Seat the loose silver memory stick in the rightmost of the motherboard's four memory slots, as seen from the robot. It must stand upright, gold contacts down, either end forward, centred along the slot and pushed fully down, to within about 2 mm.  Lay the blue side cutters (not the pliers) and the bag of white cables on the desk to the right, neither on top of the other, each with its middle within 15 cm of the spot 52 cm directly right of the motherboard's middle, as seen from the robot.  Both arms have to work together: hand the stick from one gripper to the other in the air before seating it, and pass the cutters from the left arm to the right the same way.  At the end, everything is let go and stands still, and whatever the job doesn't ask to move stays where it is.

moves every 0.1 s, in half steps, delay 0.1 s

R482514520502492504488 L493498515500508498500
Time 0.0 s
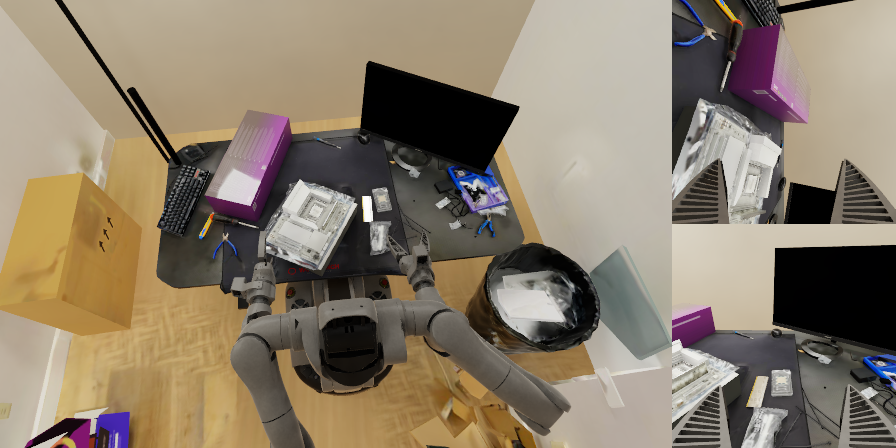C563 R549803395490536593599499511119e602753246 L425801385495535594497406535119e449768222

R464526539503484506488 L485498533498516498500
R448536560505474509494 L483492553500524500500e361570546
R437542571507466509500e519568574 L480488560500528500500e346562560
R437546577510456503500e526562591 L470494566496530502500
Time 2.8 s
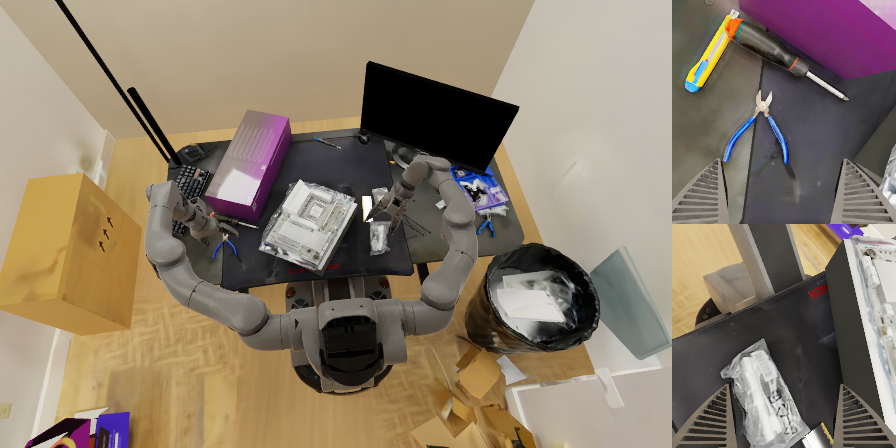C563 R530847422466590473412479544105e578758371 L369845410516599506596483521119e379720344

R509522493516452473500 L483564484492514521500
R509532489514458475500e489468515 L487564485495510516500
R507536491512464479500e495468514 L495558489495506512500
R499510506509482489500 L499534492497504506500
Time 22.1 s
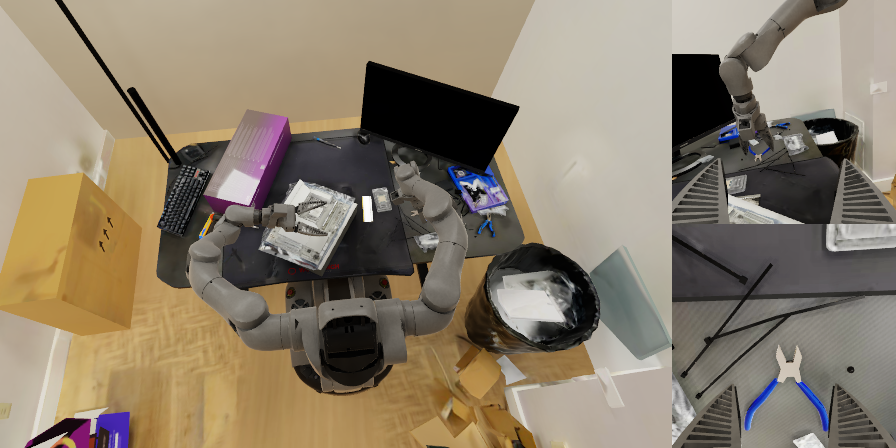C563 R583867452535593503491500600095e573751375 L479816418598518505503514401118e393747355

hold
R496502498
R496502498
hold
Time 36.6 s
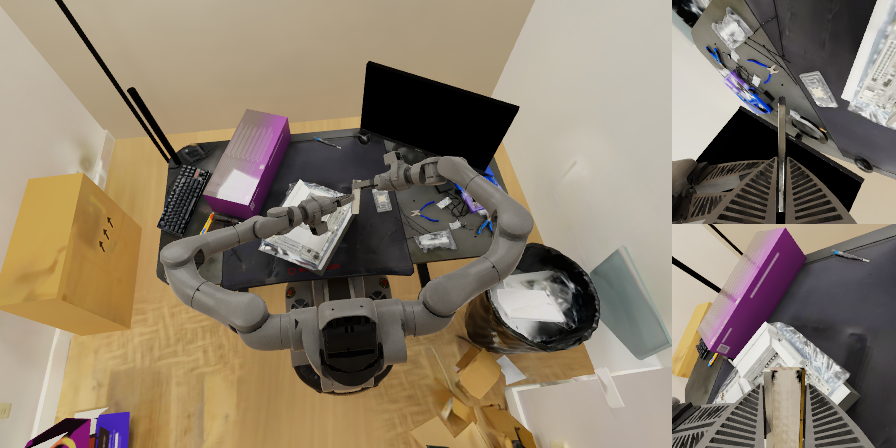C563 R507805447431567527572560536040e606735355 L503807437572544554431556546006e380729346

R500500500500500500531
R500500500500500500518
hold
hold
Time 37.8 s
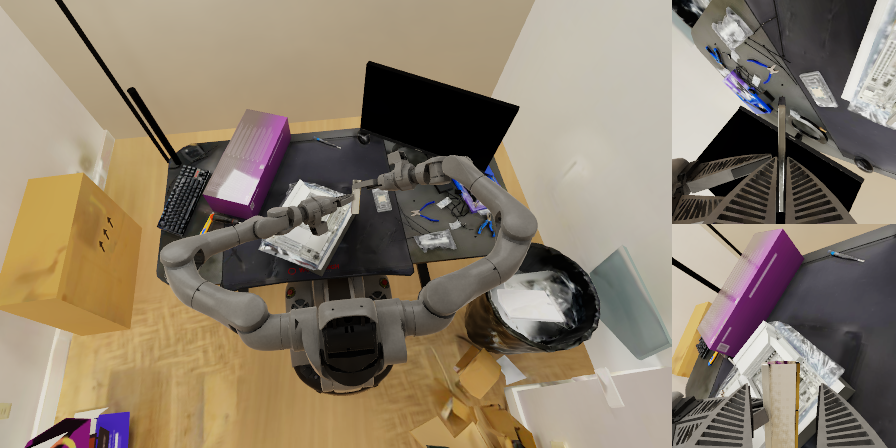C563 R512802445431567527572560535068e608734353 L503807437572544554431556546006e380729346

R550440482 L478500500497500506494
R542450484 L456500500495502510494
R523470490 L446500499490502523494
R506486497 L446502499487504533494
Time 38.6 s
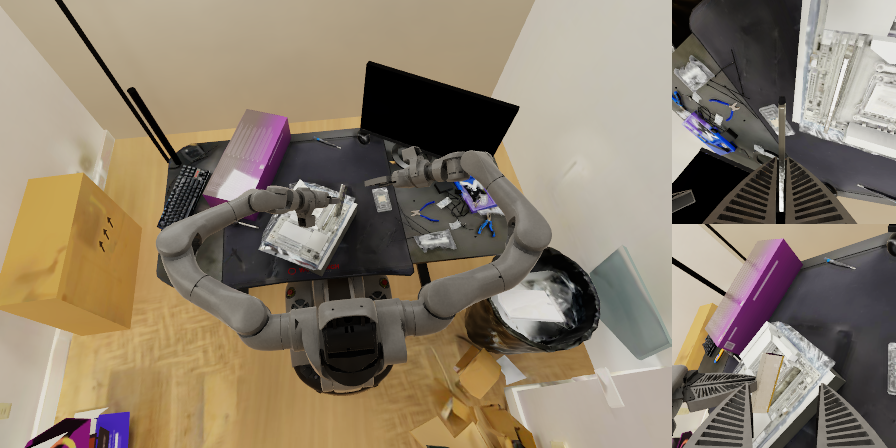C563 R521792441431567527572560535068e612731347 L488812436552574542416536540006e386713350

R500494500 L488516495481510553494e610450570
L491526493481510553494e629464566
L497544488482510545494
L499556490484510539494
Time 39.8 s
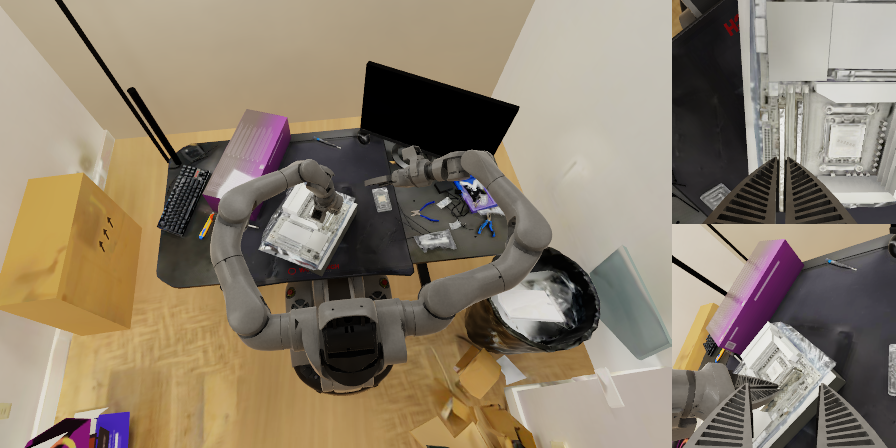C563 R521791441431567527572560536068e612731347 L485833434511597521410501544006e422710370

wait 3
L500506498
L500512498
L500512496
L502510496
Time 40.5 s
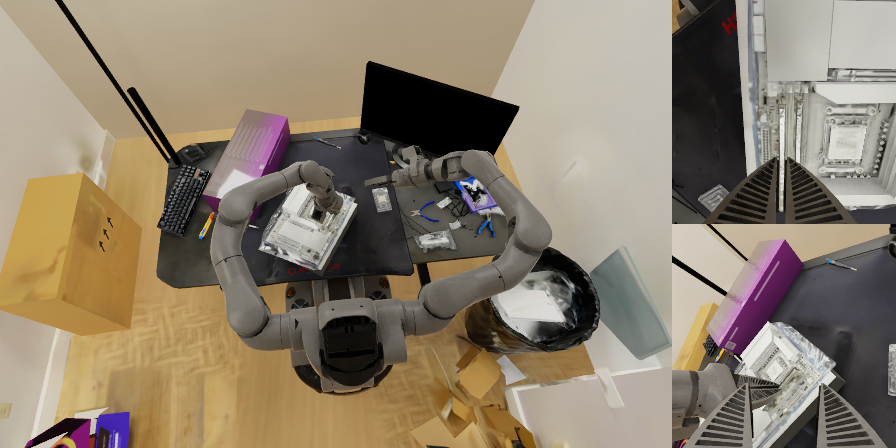C563 R521791441431567527572560536068e612731347 L484835434511597522410500544006e422711370

L502506496
L502506496
L500504498
L498504500
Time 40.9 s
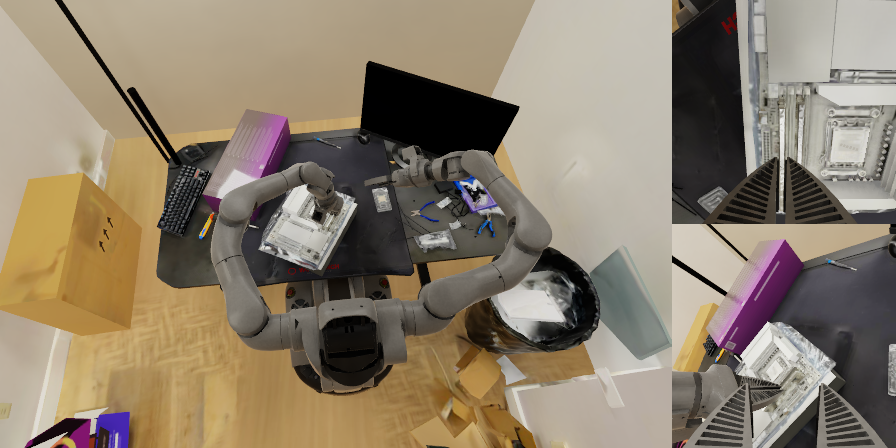C563 R521791441431567527572560536068e612731347 L485836434511597522410500544006e423711370

L496502500
L494502499
L494502499
L494502499
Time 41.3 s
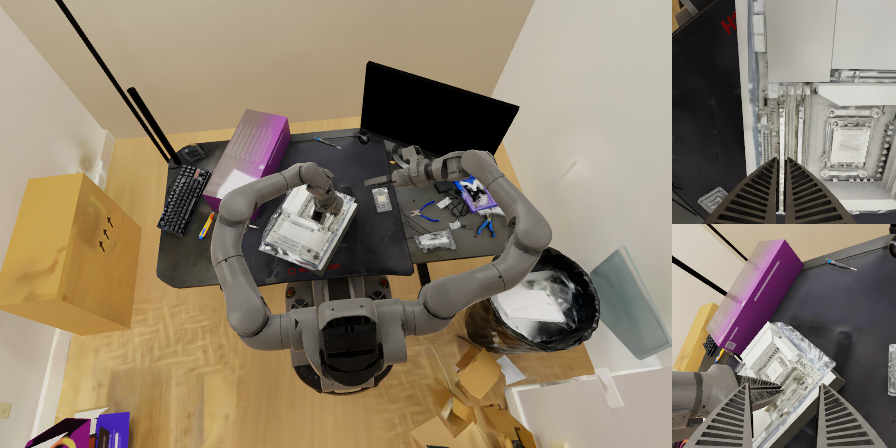C563 R521791441431567527572560536068e612731347 L485836434511597521410501544006e422711370

L496502498
L498502498
L500502496
L503502494
L503502494
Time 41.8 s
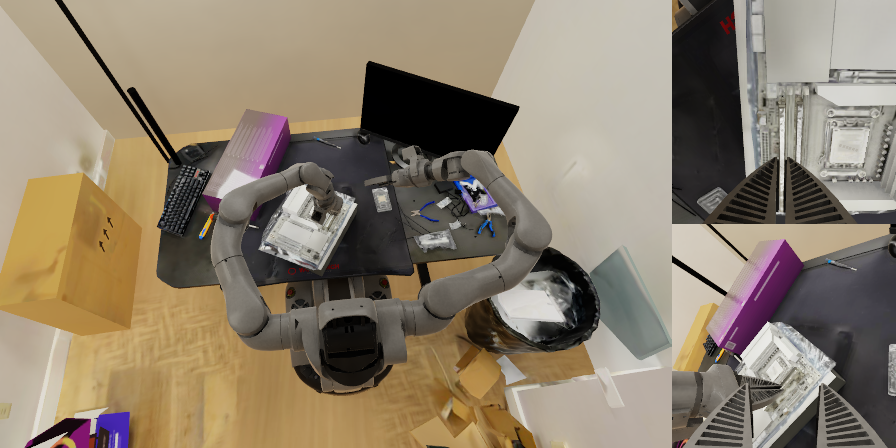C563 R521791441431567527572560536068e612731347 L484836434511597522410500544006e422711370

L504502496
L502504498
L500504500
hold
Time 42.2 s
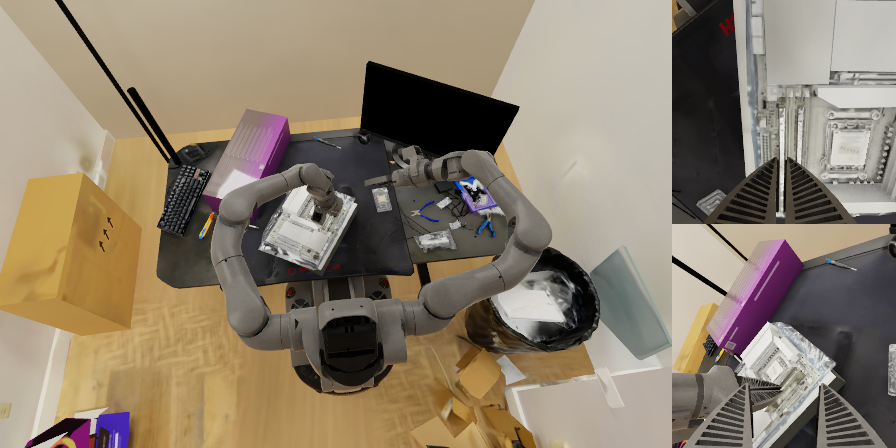C563 R521791441431567527572560536068e612731347 L484837434511597521410500544006e422712370

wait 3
L500502500
L500504500
L500506498
L500506498
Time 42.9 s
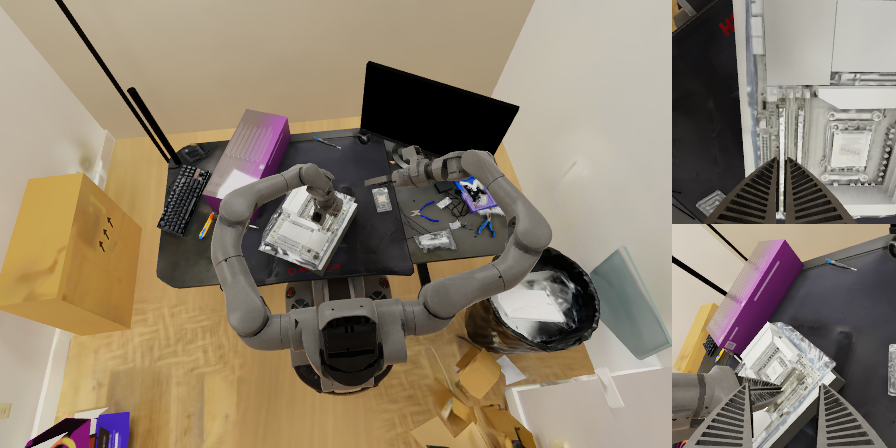C563 R521791441431567527572560536068e612731347 L484837434511597521410500544006e422712370

hold
hold
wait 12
L500504498502500502494
L500504498
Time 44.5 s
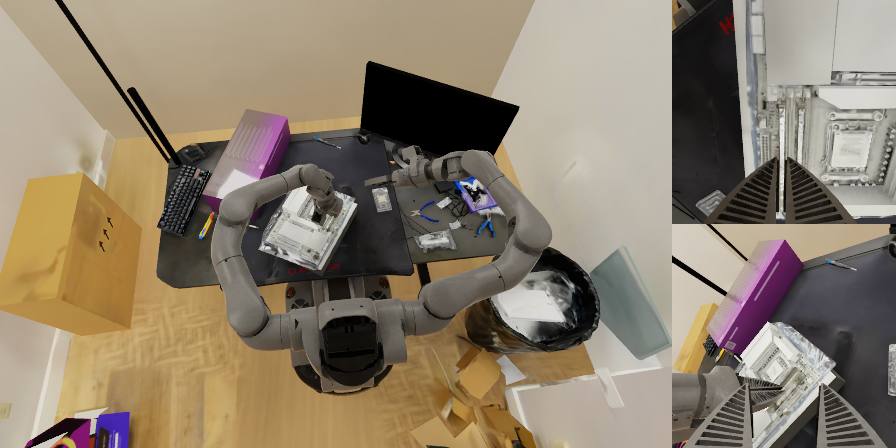C563 R521791441431567527572560536069e612731347 L484838434511597522410500544006e422712370

L498506496
L498506496
L498506496
L498506496
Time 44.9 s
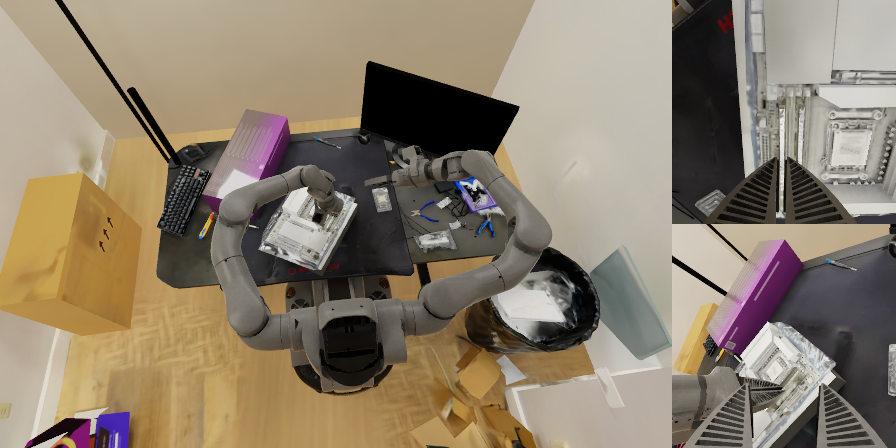C563 R521791441431567527572560536069e612731347 L484838434511597523410499544006e422712370

L498506496
L498506496
L498506496
L498506496
L498506496
L496506496
L496506496
L498506496
L498506496
L498506496
L498504496
L498504496
L497506494
L495506491
L497506492
L497506492
L497506492
L497506492
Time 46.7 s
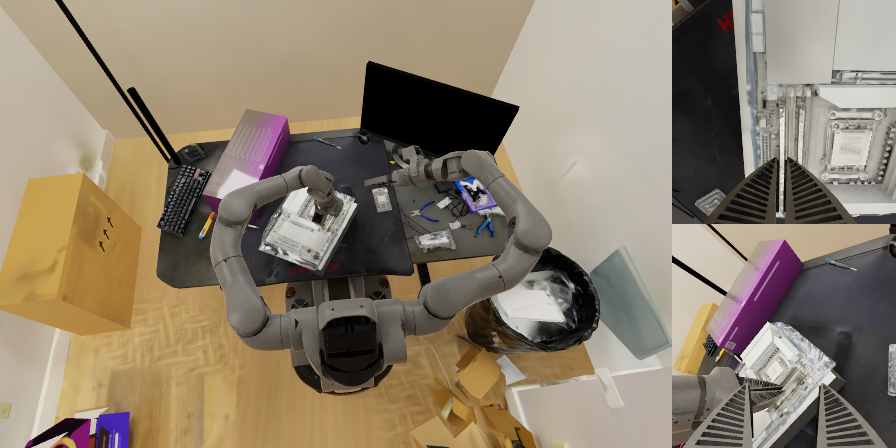C563 R521791441431567527572560536069e612731347 L484838434511597523410500544006e422712370

L497506492
L497506492
L497506492
L497506492
L497506492
L497506494
L497506494
L497506492
L497506492
L497504494
L498502496
L498502496
L498502496
L497502494
L497502494
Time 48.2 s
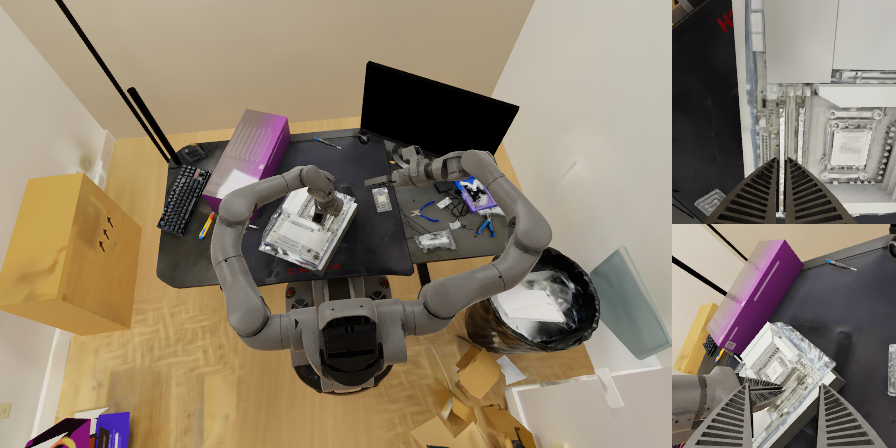C563 R521791441431567527572560536069e612731347 L484838434511597523410499544006e422712370

L499502494
L499502494
L499502494
L497502494
L497502494
L499502494
L499502494
L498502496
L498502496
L499502494
L499502494
L499500494
L499498494
L499498494
L499498494
L499498494
L499498494
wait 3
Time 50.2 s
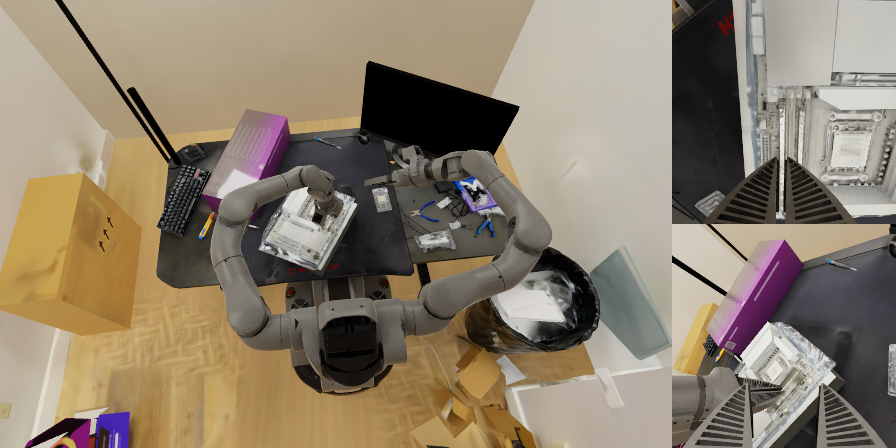C563 R521791441431567527572560536069e612731347 L484838433510597522410499544006e422712370

hold
L500502500
L500504500
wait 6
L500500500
L502498500
L502498500500500500514
L502498500500500500505
hold
hold
hold
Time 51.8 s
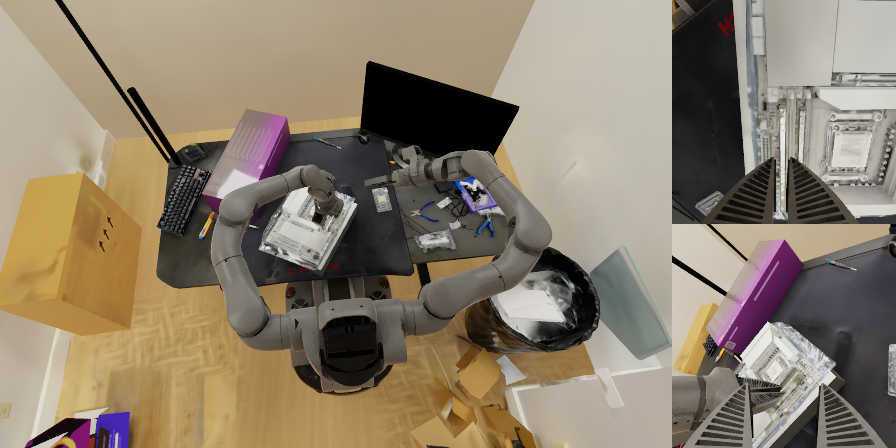C563 R521791441431567527572560536069e612731347 L484838433510597522410499544012e422712370

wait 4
L500486500
L500472500
L500464502
L500460504
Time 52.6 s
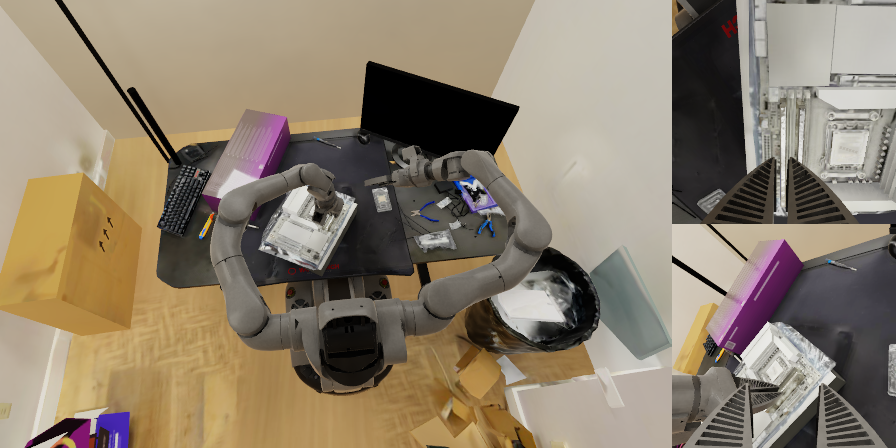C563 R521791441431567527572560536069e612731347 L484835433510597522410499544011e422710370

L498450500
L496442496
L493436491500500498540
L489432485500500498540
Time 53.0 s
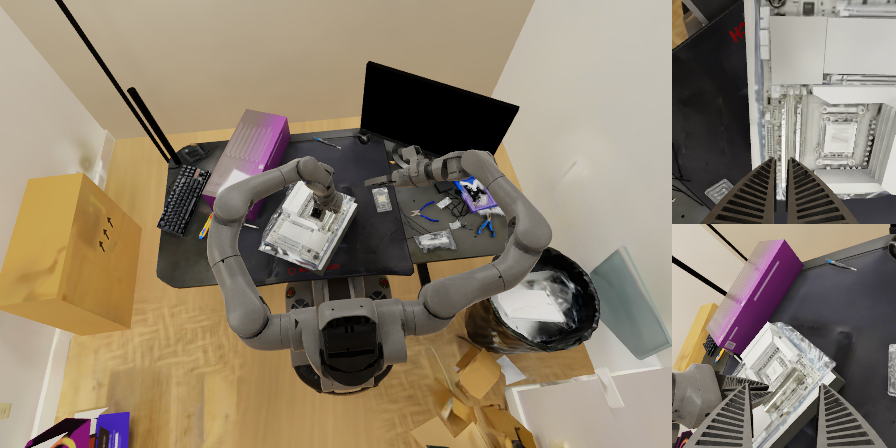C563 R521791441431567527572560536069e612731347 L484825432510597521410500544020e420705368

L487442485502500500532
L489456485502500500513
L495476493502500500506
L498488502
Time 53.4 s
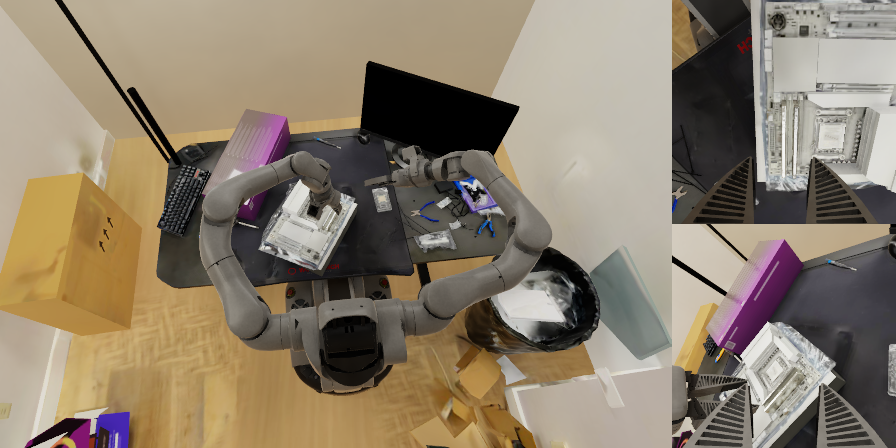C563 R521791441431567527572560536069e612731347 L482816428510597521410500544058e416699365

L500496504
L502496504
L502498504
L502498504
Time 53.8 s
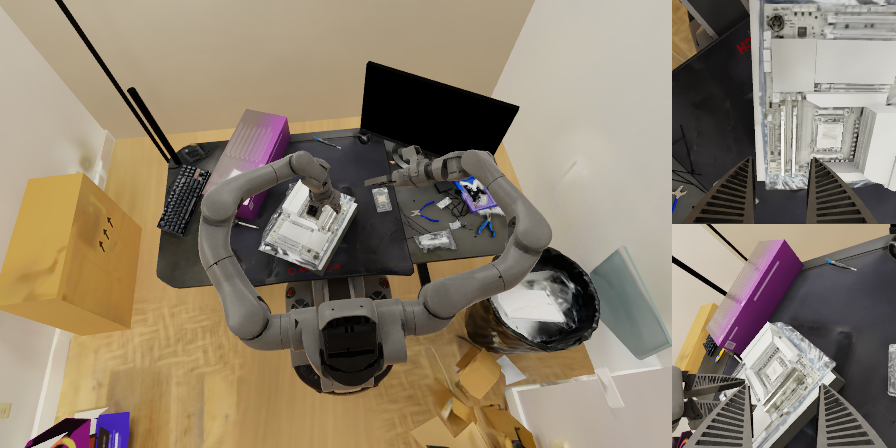C563 R521791441431567527572560536069e612731347 L482815428510597522410500544058e416699365

hold
hold
hold
hold
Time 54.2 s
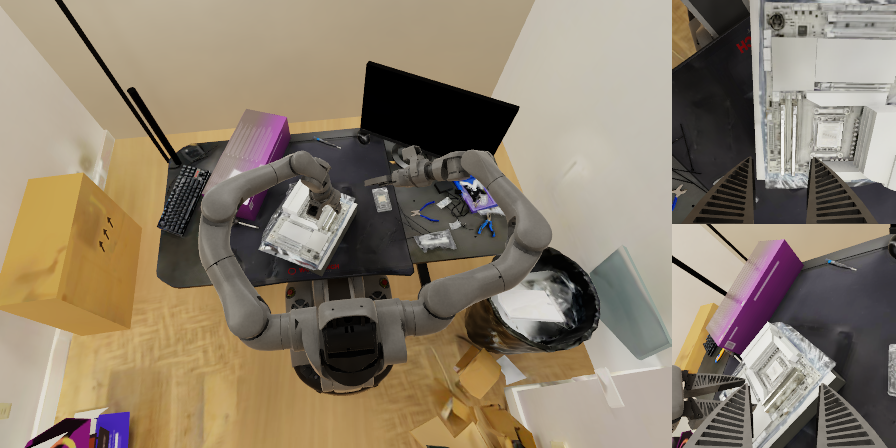C563 R521791441431567527572560536069e612731347 L482815428510597522410500544058e416699365

hold
hold
hold
hold
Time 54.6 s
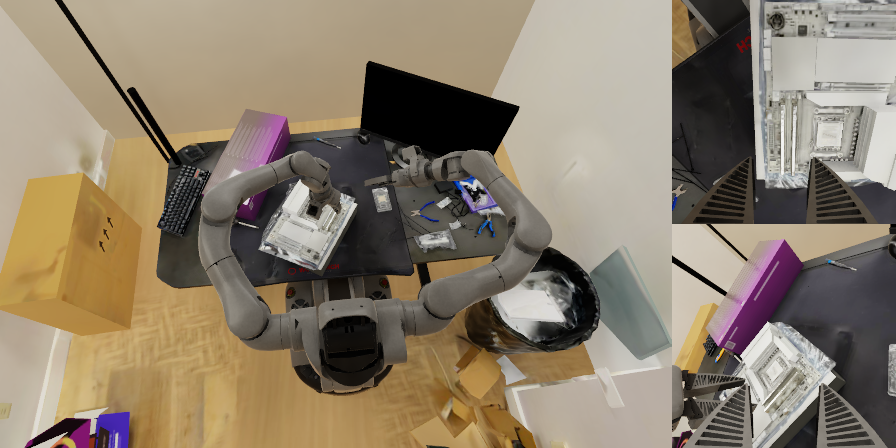C563 R521791441431567527572560536069e612731347 L482815428510597522410500544058e416699365

hold
hold
hold
hold
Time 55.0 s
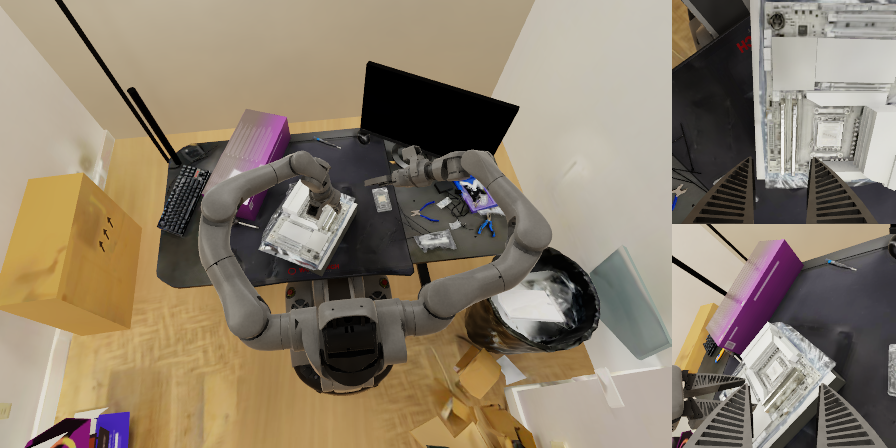C563 R521791441431567527572560536069e612731347 L482815428510597522410500544058e416699365

done
